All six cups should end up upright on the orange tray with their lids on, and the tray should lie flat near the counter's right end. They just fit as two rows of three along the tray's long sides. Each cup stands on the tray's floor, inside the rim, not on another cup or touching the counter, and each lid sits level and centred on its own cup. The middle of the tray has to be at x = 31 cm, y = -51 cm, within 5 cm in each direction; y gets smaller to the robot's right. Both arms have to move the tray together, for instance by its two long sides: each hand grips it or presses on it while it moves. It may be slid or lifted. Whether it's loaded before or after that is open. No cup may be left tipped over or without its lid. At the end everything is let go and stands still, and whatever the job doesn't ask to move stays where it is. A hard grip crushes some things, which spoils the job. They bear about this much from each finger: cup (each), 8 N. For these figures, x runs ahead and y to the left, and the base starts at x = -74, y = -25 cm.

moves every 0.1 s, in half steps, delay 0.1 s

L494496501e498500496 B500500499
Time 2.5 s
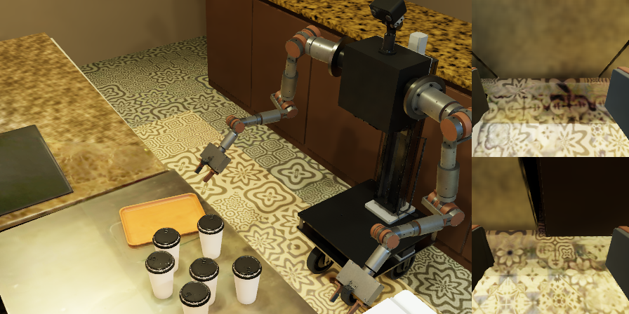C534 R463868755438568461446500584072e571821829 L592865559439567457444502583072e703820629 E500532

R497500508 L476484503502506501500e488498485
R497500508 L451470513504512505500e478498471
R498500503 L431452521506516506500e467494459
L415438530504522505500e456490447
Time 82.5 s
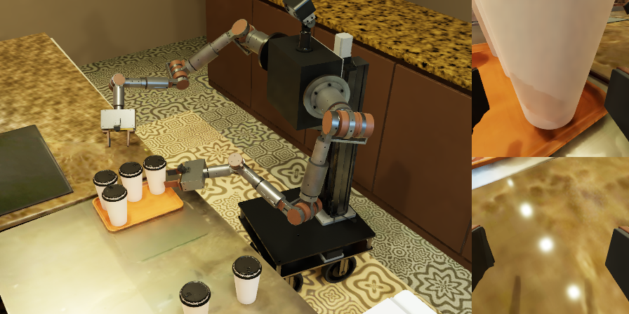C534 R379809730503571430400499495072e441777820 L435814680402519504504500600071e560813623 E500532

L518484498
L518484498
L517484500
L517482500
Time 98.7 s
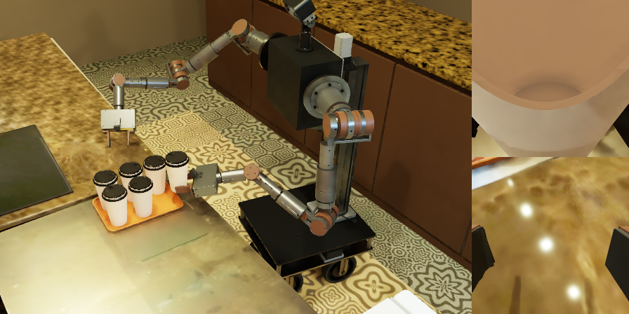C534 R379809730503571430400499495072e441777820 L448804657402520504504500600068e578816612 E500532

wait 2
L489510500e497500501
L468538498e493502512
L451568498499498502500e492506525
L449584499e490506531
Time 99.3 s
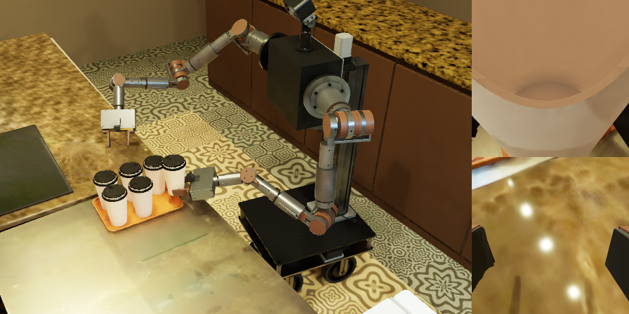C534 R379809730503571430400499495072e441777820 L444810657402519504504501600068e578816614 E500532

L458582503501500498500e489504528
L475556503e493502519
L491522501e497502507
hold
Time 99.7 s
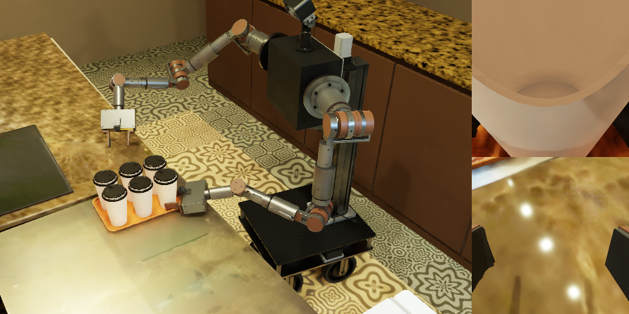C534 R379809730503571430400499495072e441777820 L436824658402520504504500600068e576817619 E500532

hold
hold
hold
L500500500500502500505
L500500500500502500505
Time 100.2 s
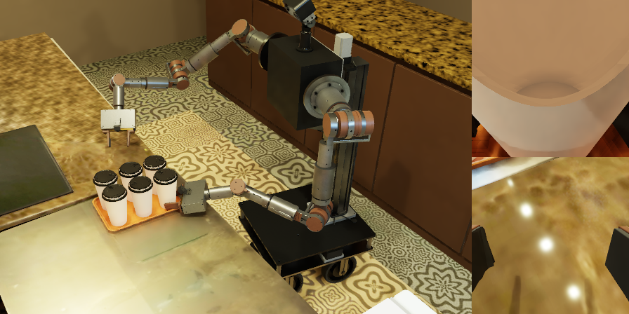C534 R379809730503571430400499495072e441777820 L436824658402519504504500600070e576817619 E500532

L503498499
L504498500
L513494501
L522492500
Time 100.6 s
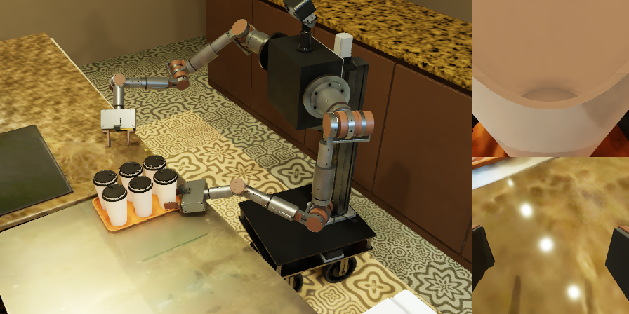C534 R379809730503571430400499495072e441777820 L437822657402519504504500600072e576817618 E500532

L524490499
L523488501
L522486500
L522486500
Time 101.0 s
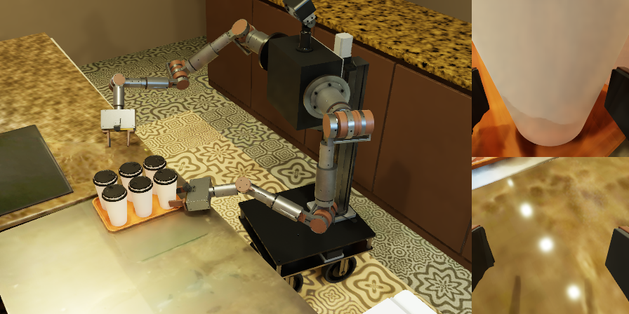C534 R379809730503571430400499495072e441777820 L442820657402519504504500600072e580818617 E500532

L522484500
L521484502
L519482501
L520482499
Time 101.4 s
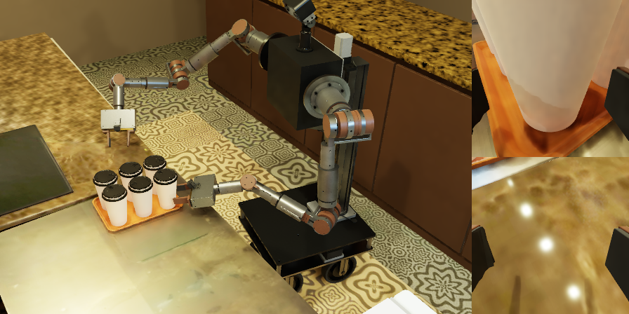C534 R379809730503571430400499495072e441777820 L446816657402519504504500600072e582818615 E500532

L522484500
L521484502
L521484502
L521482502
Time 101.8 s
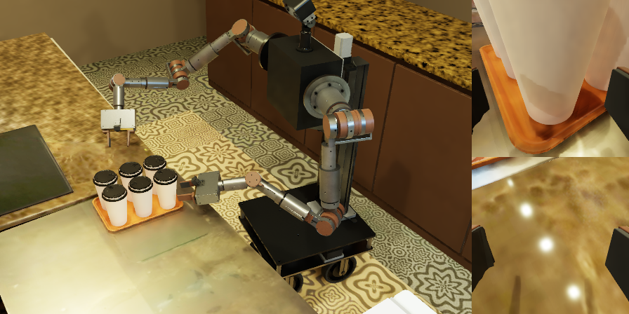C534 R379809730503571430400499495072e441777820 L451812657402519504504500600072e585818614 E500532

L511490500
hold
hold
hold
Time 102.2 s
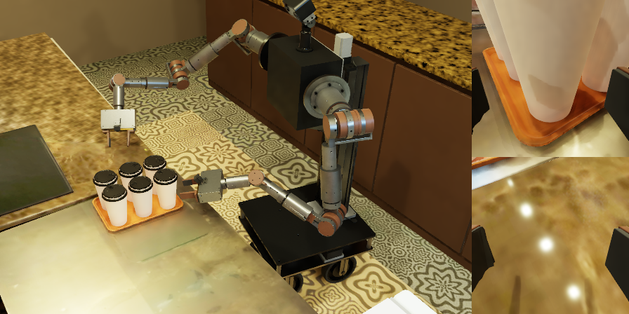C534 R379809730503571430400499495072e441777820 L452810657402519504504500600072e586817613 E500532

hold
hold
hold
hold
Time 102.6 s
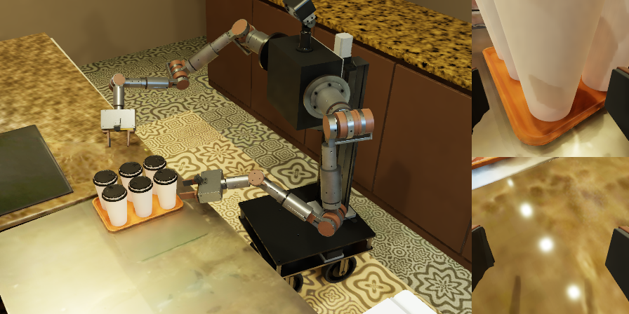C534 R379809730503571430400499495072e441777820 L452810657402519504504500600072e586817613 E500532

hold
hold
hold
hold
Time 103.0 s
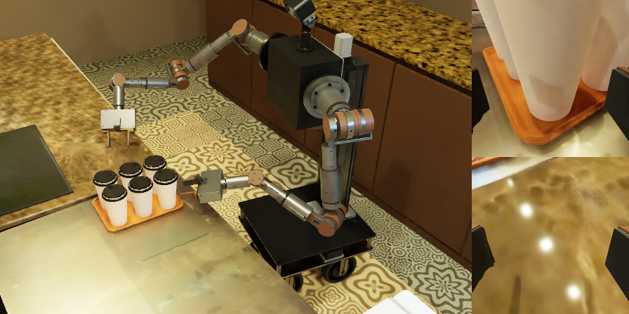C534 R379809730503571430400499495072e441777820 L452810657402519504504500600072e586817613 E500532

hold
hold
hold
hold
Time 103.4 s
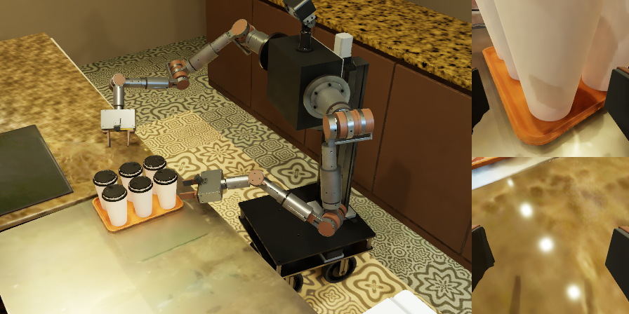C534 R379809730503571430400499495072e441777820 L452810657402519504504500600072e586817613 E500532

done
